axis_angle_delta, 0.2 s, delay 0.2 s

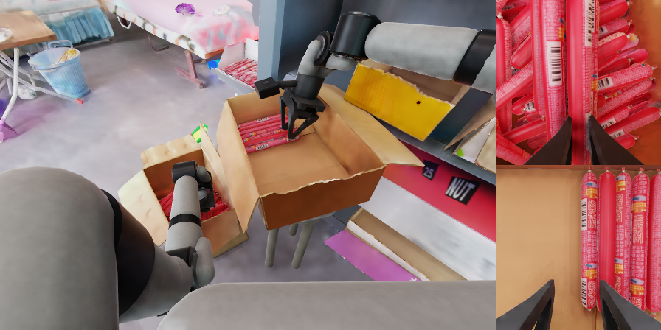R 526 -42 502, -15 26 -96, 97 22 -9, 39. L 523 210 171, 21 -1 -98, 17 -98 5, 13. Base. Camera 64 58 864, 69 0 -72, -1 -100 0

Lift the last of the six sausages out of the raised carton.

right position: 0.0 0.0 -0.2; rotation: -0.29 -0.94 -0.20 0.3; gripper: 4.0
left position: 0.0 0.0 0.0; gripper: 0.0
base: 0.0 0.0 0.0
